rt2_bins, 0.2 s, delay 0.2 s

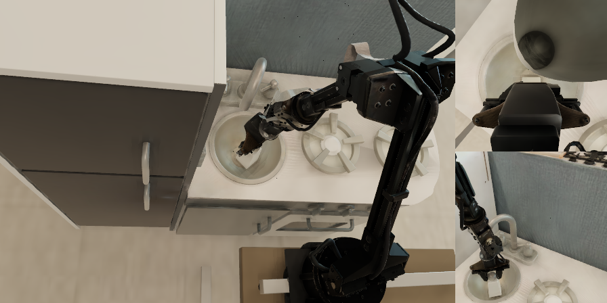R 261 84 19, 10 11 -99, 68 -74 -2, 28. Camera -18 270 701, 35 -19 -92, -2 -98 19

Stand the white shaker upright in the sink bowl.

0 132 131 126 129 125 128 158
